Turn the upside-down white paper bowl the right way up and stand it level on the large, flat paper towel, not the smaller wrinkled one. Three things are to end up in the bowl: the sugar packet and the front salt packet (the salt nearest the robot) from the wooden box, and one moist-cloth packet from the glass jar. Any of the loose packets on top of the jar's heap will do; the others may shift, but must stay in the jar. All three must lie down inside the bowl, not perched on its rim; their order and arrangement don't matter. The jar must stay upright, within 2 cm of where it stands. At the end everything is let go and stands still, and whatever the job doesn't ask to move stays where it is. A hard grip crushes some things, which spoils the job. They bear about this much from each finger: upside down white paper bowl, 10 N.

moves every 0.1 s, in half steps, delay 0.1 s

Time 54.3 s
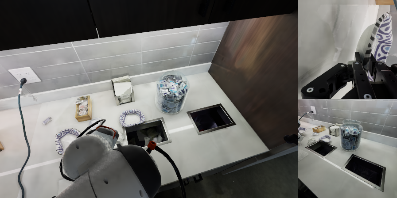C552 R394702320413535534467406513016e481575253

R511480481
R511482481
R510484483
R507488488
R504492493
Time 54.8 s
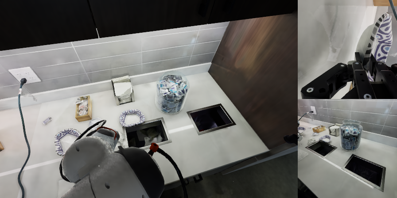C552 R396700318412534534468406512016e482574252

R501496498
hold
R497504501
R497504501
R497504501
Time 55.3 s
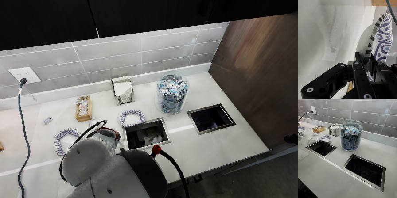C552 R396699318412534534468406512016e484573251

R497504501
R497506501
R497506501
R497506501
R496506502
R515496479500484500500
R535484458502468501500
R537482462501470503500
R554472453501468503500
R559462440501462503500
